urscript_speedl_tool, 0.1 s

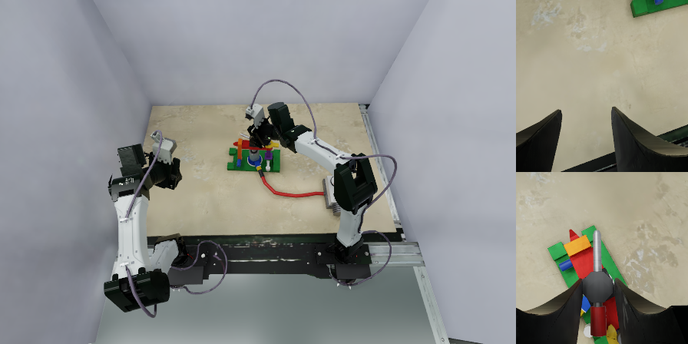R -26 785 587, -73 52 45, 51 -2 86, 30. L -301 747 398, 24 70 68, 94 0 -34, 50. Camera 966, -1 88 48, 100 1 0

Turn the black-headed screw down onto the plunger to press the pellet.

speedl(in_tool([0.000, -0.001, 0.000, -0.62, -0.01, 0.32]), a=5) # right
rq_move(255) # right
speedl(in_tool([0.000, 0.000, 0.000, 0.00, 0.00, 0.00]), a=5) # left
rq_move(110) # left
